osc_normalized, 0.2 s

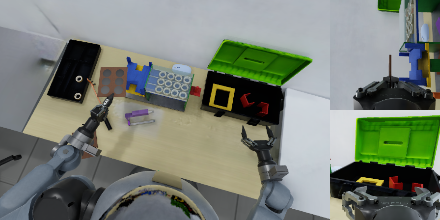R 419 -331 117, 93 27 -26, 28 -96 0, 103. L 360 297 217, 97 -26 1, 0 -1 -100, 5. Camera 124 8 948, 30 8 -95, 25 -97 0

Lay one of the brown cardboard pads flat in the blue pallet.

[0.000, 0.000, 0.000, 0.000, 0.000, 0.000, -1.00, 0.119, -0.048, 0.006, 0.010, 0.000, -0.071, 1.00]
